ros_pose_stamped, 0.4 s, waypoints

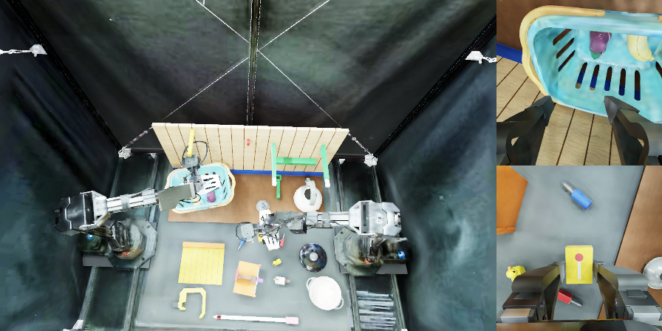R 39 -77 55, -5 18 -98, 97 22 -1, 34. L 200 155 191, 48 -13 -86, -20 95 -25, 56. Camera -216 12 1228, 44 -1 -90, 2 -100 2
right_pose: {position: {x: 0.0386, y: -0.0768, z: 0.0545}, orientation: {x: -0.621, y: -0.778, z: -0.057, w: 0.077}}
right_gripper: {position: 0.0338}
left_pose: {position: {x: 0.1997, y: 0.1554, z: 0.1915}, orientation: {x: -0.131, y: 0.957, z: -0.100, w: 0.240}}
left_gripper: {position: 0.0561}

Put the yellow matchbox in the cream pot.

right_pose: {position: {x: 0.0404, y: -0.0714, z: 0.0938}, orientation: {x: -0.624, y: -0.774, z: -0.069, w: 0.083}}
right_gripper: {position: 0.0000}
left_pose: {position: {x: 0.1996, y: 0.1554, z: 0.1914}, orientation: {x: -0.131, y: 0.957, z: -0.100, w: 0.240}}
